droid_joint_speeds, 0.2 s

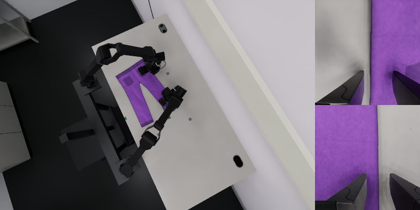R joints 26 159 127 -38 -26 -70, 488 10 19, 10 53 -84, 96 16 21, 26. L joints -11 140 106 -56 -4 71, 443 263 16, -5 10 -99, -99 -15 3, 31. Camera 319 -130 879, 5 11 -99, 89 -46 0

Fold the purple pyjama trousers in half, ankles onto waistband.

[0.00, 0.00, -0.03, 0.03, 0.00, 0.00, 1.00, 0.00, -0.01, 0.02, -0.02, 0.00, 0.01, 1.00]
